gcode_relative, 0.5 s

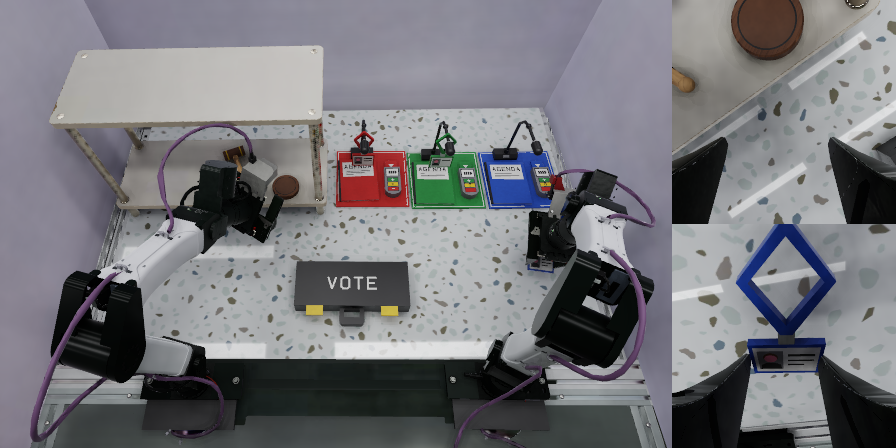R 238 -429 71, 27 -4 -96, -18 -98 0, 53. L 339 187 106, 62 -37 -69, -55 -83 -6, 85. Camera -176 -5 964, 49 2 -87, 0 -100 -2

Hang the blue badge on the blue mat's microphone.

T1 G91 G1 X26.2 Y1.3 Z11.1 A-1.1 B-10.9 C1.6 S12.8
T2 G91 G1 X51.1 Y-18.2 Z-6.5 A-5.0 B-3.0 C-0.6 S85.1
